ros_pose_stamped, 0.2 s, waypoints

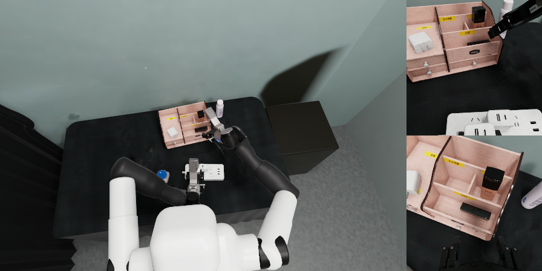R 590 -99 149, 57 30 -77, 47 -88 0, 58. L 391 -9 87, 75 -8 -66, -11 -99 0, 47. Camera 24 -38 1240, 45 -2 -89, -9 -100 -2
right_pose: {position: {x: 0.5896, y: -0.0986, z: 0.1492}, orientation: {x: -0.911, y: -0.229, z: -0.332, w: 0.081}}
right_gripper: {position: 0.0577}
left_pose: {position: {x: 0.3912, y: -0.0089, z: 0.0870}, orientation: {x: 0.909, y: -0.050, z: 0.413, w: 0.024}}
left_gripper: {position: 0.0474}

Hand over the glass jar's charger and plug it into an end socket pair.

right_pose: {position: {x: 0.5895, y: -0.0985, z: 0.1491}, orientation: {x: -0.911, y: -0.229, z: -0.332, w: 0.082}}
right_gripper: {position: 0.0564}
left_pose: {position: {x: 0.3902, y: -0.0077, z: 0.0870}, orientation: {x: 0.909, y: -0.046, z: 0.414, w: 0.022}}
left_gripper: {position: 0.0025}
